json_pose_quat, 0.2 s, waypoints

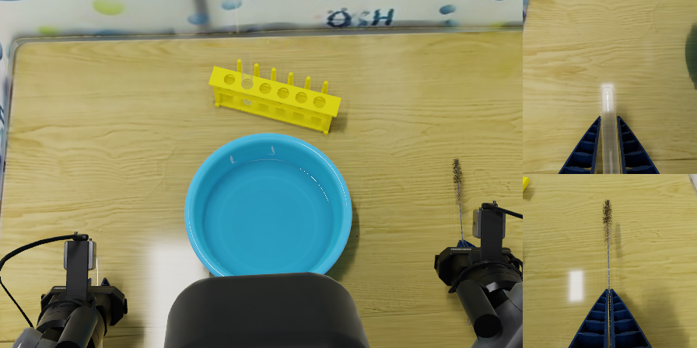R 301 -366 59, 60 -3 -80, -5 -100 0, 2. L 268 227 62, 57 -2 -82, -3 -100 0, 19. Camera 30 -24 1295, 32 -2 -95, -5 -100 0
{"right": {"position": [0.301, -0.366, 0.059], "rotation": [0.008, 0.948, -0.026, 0.317], "gripper": 0.002}, "left": {"position": [0.268, 0.227, 0.062], "rotation": [0.004, 0.954, -0.016, 0.301], "gripper": 0.019}}

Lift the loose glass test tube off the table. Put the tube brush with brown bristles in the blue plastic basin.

{"right": {"position": [0.301, -0.367, 0.082], "rotation": [0.008, 0.948, -0.025, 0.318], "gripper": 0.000}, "left": {"position": [0.269, 0.228, 0.085], "rotation": [0.004, 0.953, -0.016, 0.304], "gripper": 0.000}}
